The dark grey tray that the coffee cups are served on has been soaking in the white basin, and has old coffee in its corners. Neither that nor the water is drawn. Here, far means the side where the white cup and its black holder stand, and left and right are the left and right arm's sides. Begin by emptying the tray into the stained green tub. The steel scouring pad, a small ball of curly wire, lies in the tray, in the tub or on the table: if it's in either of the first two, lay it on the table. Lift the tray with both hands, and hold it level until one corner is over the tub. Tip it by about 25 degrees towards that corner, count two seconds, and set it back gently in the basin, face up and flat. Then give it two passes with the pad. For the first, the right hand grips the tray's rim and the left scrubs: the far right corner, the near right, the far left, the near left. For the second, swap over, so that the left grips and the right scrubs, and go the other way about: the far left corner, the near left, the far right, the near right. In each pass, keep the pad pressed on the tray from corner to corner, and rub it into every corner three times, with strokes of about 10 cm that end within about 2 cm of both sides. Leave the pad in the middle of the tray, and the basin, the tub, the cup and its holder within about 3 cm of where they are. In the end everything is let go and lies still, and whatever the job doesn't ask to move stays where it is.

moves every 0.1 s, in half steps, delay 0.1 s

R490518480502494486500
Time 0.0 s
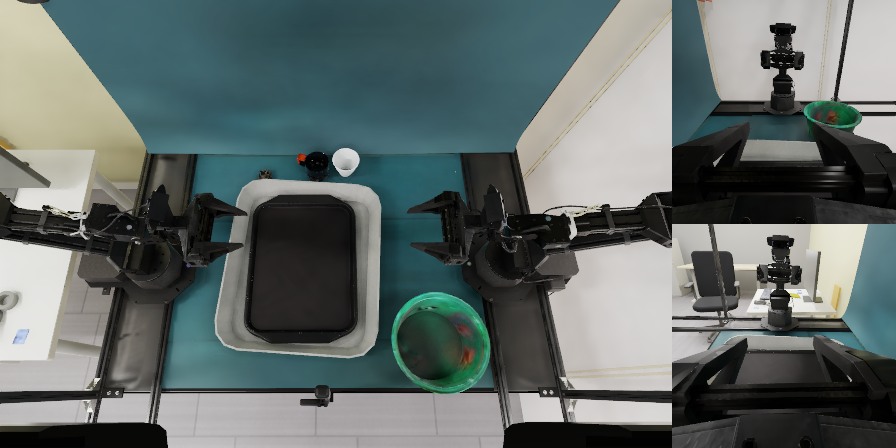C566 R538685331400495499499497600065 L453685331600496498498498400065

R481536463501486472500
R475554434502476456500
R472562420505472448500
R482566413506470443500
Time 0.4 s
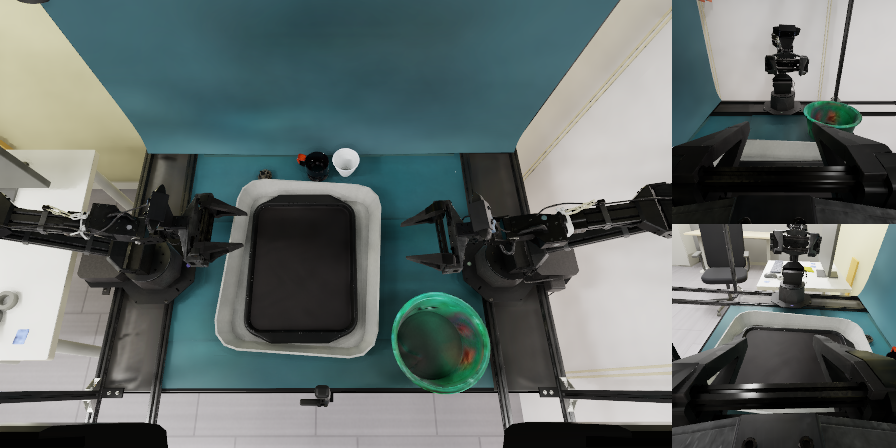C566 R534695323403519489488496599065 L453685331600496498498498400065

R491568410508470442500
R506564411512470444500
R515564411516470444500
R527560414519470445500
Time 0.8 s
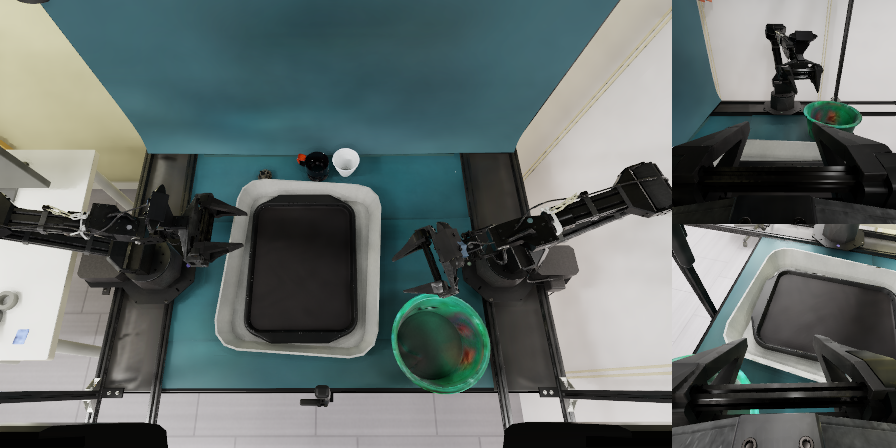C566 R534707309417550476471498596065 L453685331600496498498498400065

R536554418520470447500
R546548424523470450500
R555544428523470450500
R562538434527468452500
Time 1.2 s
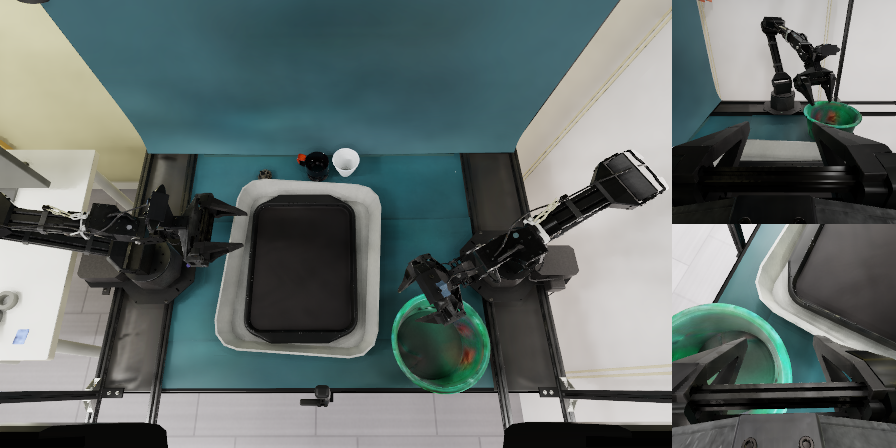C566 R541720295445579472453498588065 L453685331600496498498498400065

R568534440530470453500
R573528446531468455495
R576520451533468456495
R568512462530472462500
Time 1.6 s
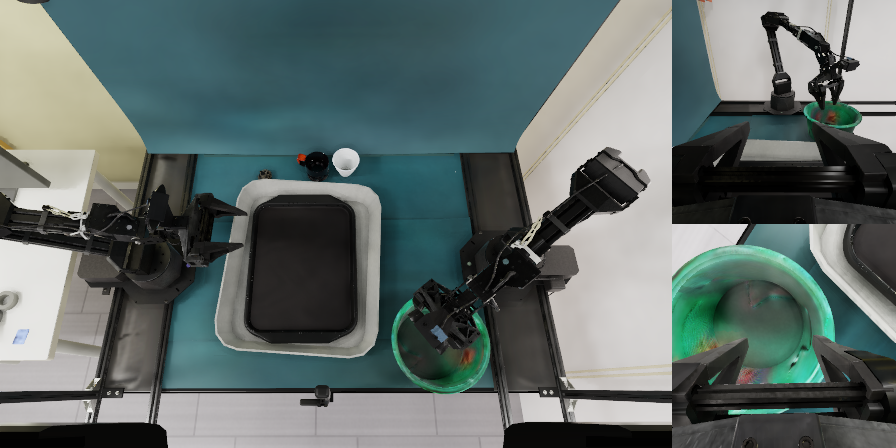C566 R554728285477596482437499578062 L453685331600496498498498400065

R561506470526476468500
R535498482514486484500
R514492488503492494500
R501488493
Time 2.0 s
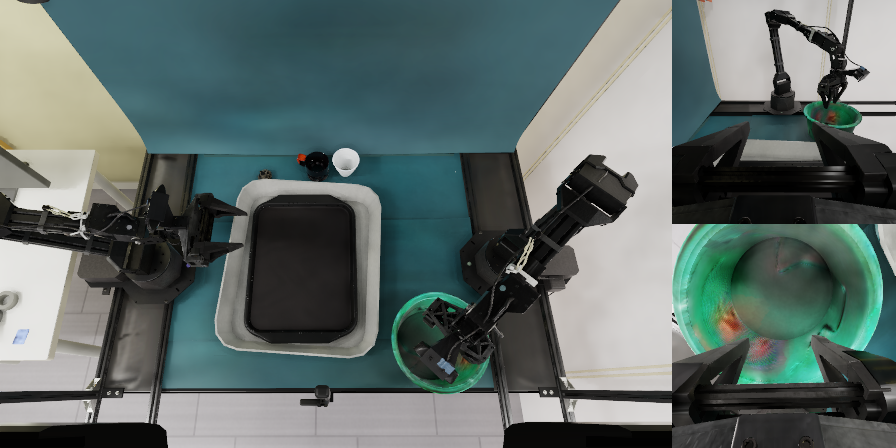C566 R564732281496600495428500569061 L453685331600496498498498400065

R497488495
R496488493
R497488495
R498490496
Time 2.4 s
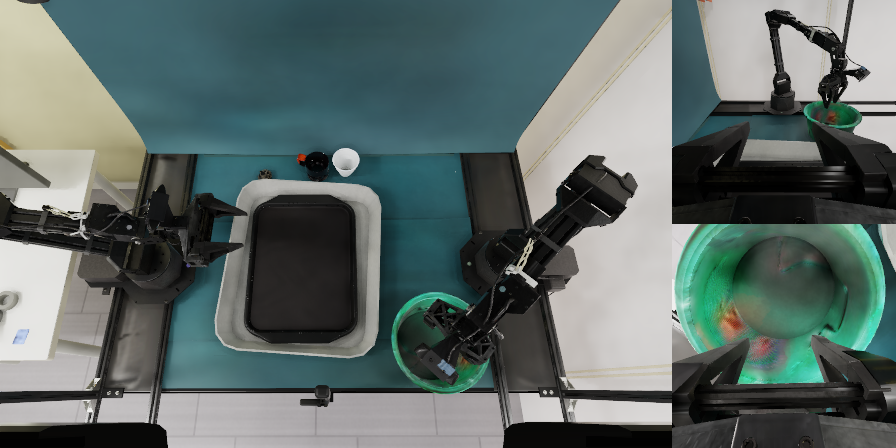C566 R563731281496600495427501569061 L453685331600496498498498400065

R498492496
R499494498
R499496498
hold
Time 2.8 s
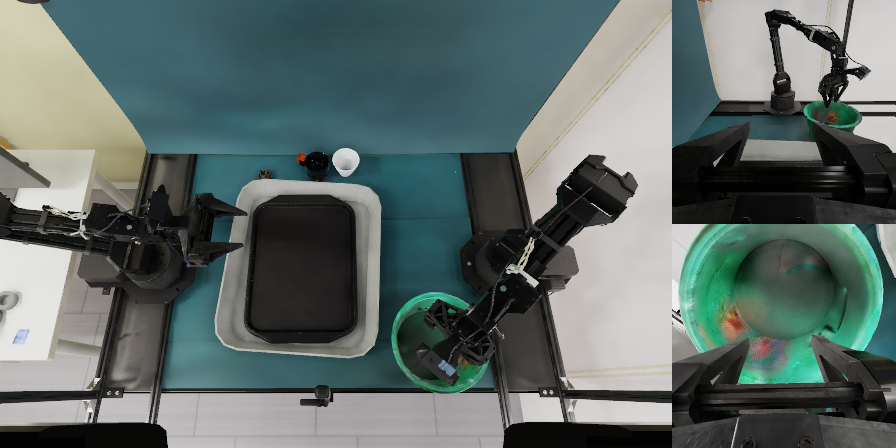C566 R563730281496600494427501568061 L453685331600496498498498400065

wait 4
R490498532504490500500 L504510512489496510500
R478496561507480501500 L509520522479492520500
R464494600512470501500 L511524539469484527500
R460498627516464501500 L514526549463478533500
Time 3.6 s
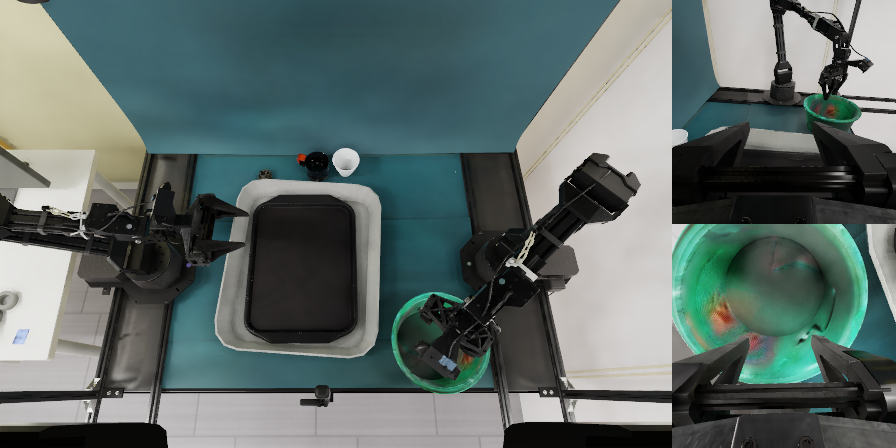C566 R560728286495600495420499560061 L453688333600504501501489401065

R459498638518462500500 L510528554459474535500
R460500640520462499500 L503528553458472536500
R462500639519462497500 L495524552458468533500
R464500638519460497500 L491522552459466530500
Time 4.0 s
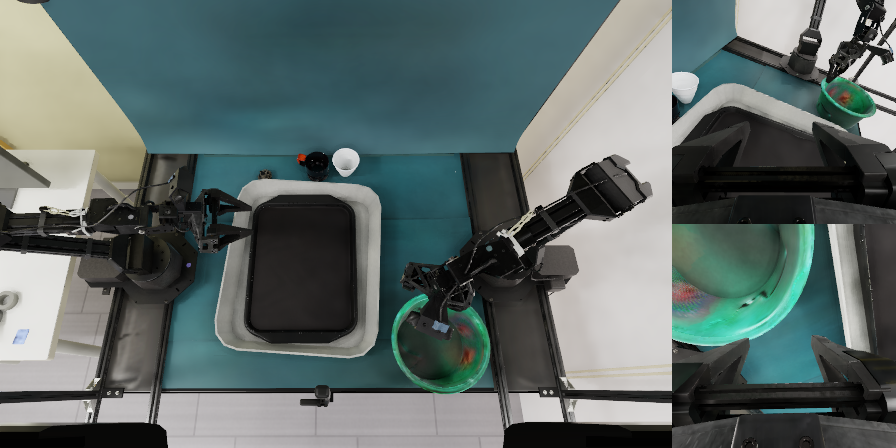C566 R551726309492600505407491536061 L454695341595528512521466409065

R463498637519460497500 L485522553464464530500
R460498636517462498500 L480518553465462527500
R463496616515468499500 L479512547469466523500
R467498601512472498500 L480508540474470520500
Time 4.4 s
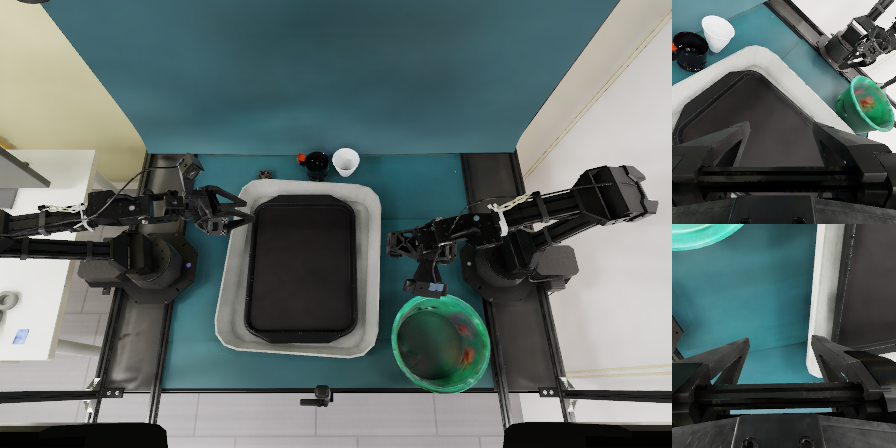C566 R544725333489598514401488508061 L450701350584549521548450427065

R481502559508484498500 L490500523485482510500
R491504527 L498492510495492503500
R498506505 L503488505
R501506502 L504488503
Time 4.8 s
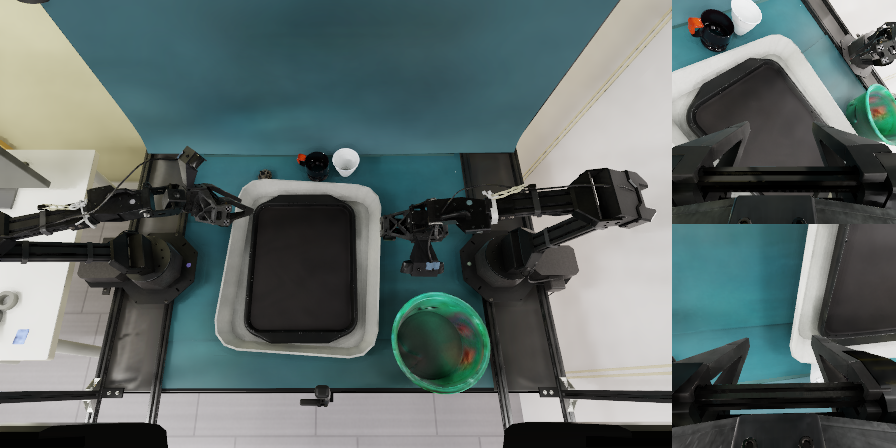C566 R540724343487598518401487498061 L448703353578557525558447438065

R501508502 L504488503
R503506501 L504488503
R503506501 L504490503
R501504502 L503496501
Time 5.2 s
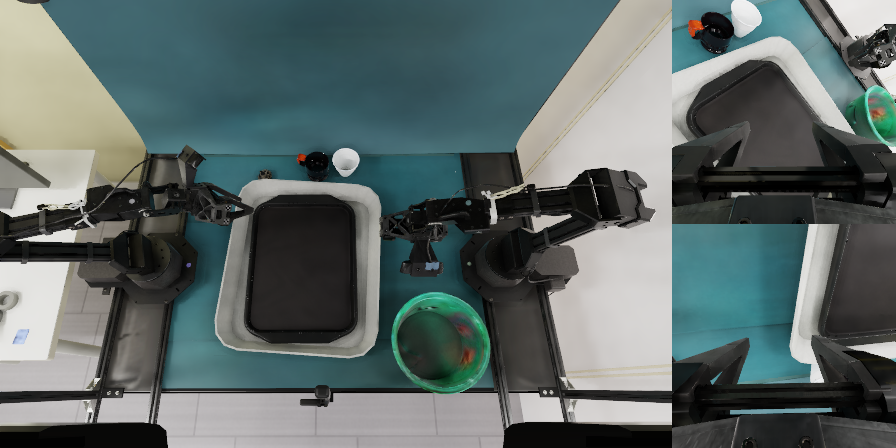C566 R540724343488598518401488498061 L448702353578557525558447438065

R503504501
hold
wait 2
R479516495495500498494 L497520490492494511500
R457532491491500500494 L491546478483486520500
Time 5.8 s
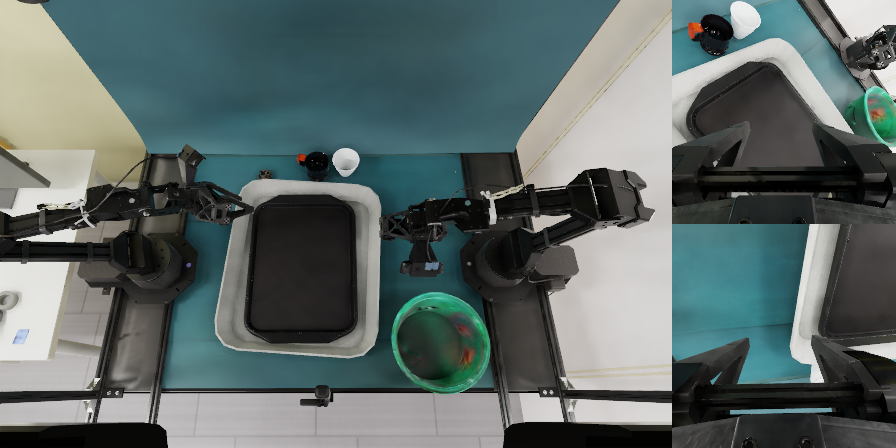C566 R540725343488598517401488498059 L448702354578557526559447439065

R427546486487502500490 L488570464476480533491
R409554485483502502492 L484582456473478539491
R401560484483502502488 L483588455472476542489
R399562483482502505492 L480590454470474543493
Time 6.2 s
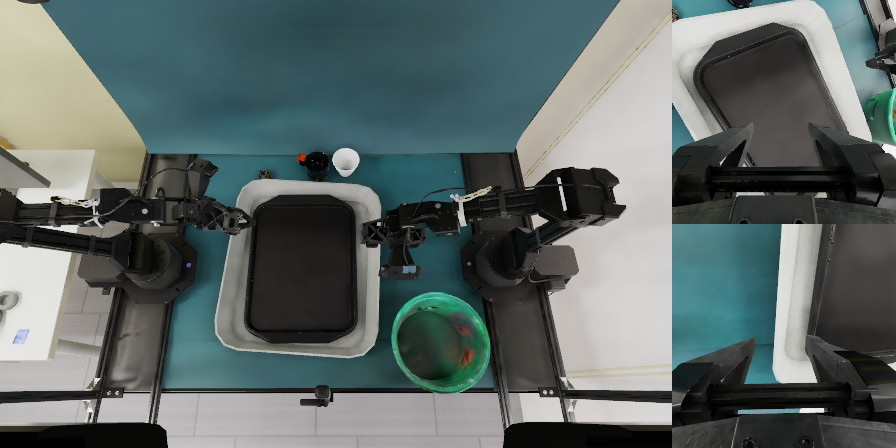C566 R528734340490599510401490498046 L447715347562575523576451457056

R413552484484502504491 L479592455469472543491
R424542488486504503494 L480590452467472544494
R452518494493504504500 L480590452466470543491
R477502499 L479588450466470543493
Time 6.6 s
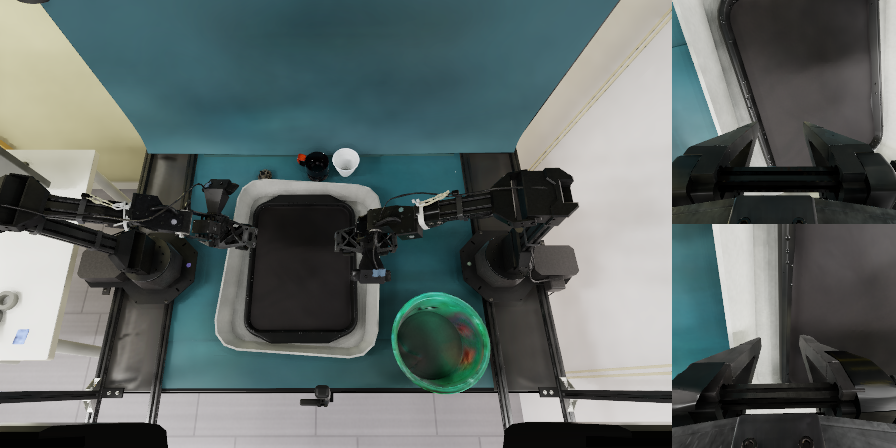C566 R514745337490599501401490499036 L443731339535592514593468480044

R489492501 L480576457469472536493
R494490501 L482564462474476532500
R494490501 L488538477484486517500
R494490501 L493514490492492506500
